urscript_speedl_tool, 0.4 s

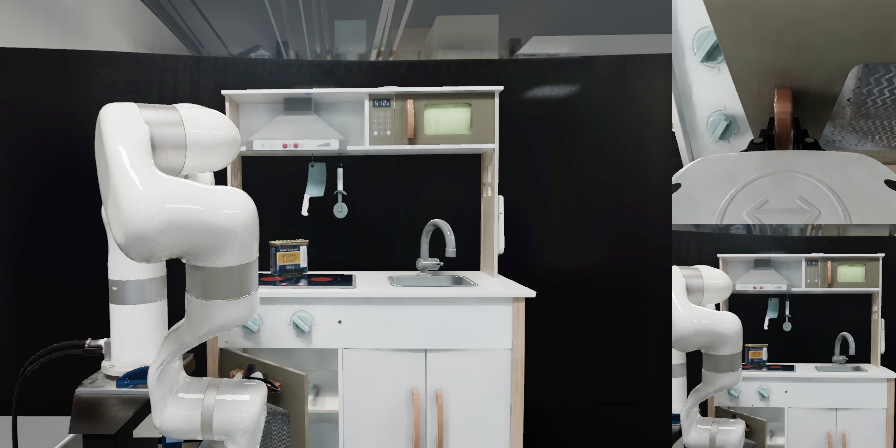R -154 342 822, -1 0 100, 0 100 0, 13. Camera 450, 0 4 100, 100 1 0

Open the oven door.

speedl(in_tool([-0.043, 0.000, -0.032, 0.00, -0.03, 0.00]), a=5)
rq_move(233)
